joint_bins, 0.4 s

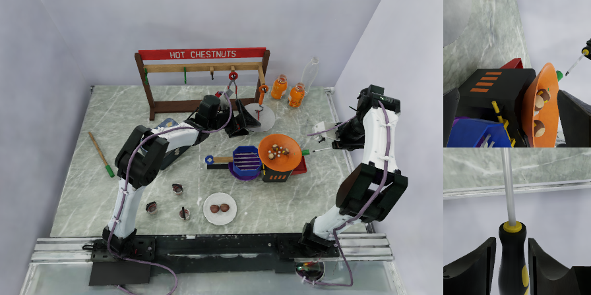R joints -22 92 89 -79 -4 -113, 293 -444 201, 15 1 -99, 99 3 15, 26. L joints -36 125 85 20 33 -58, 403 -128 147, 33 -90 -28, -24 -36 90, 88. Camera -175 17 953, 52 -4 -85, -2 -100 3

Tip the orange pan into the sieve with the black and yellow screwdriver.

130 125 121 135 131 135 0 128 128 128 128 128 128 254
